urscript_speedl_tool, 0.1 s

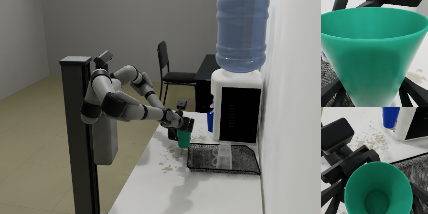R 115 698 1639, 34 53 78, 91 0 -41, 87. L 116 768 1643, 33 15 -93, -94 -1 -33, 65. Base. Camera 873, 0 34 94, 100 0 0

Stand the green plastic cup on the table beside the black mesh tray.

speedl(in_tool([-0.002, 0.014, -0.003, -0.03, 0.00, 0.00]), a=5) # right
rq_move(40) # right
speedl(in_tool([0.000, 0.000, 0.000, -0.01, 0.00, 0.02]), a=5) # left
rq_move(89) # left
set_base([0.000, 0.000, 0.00])
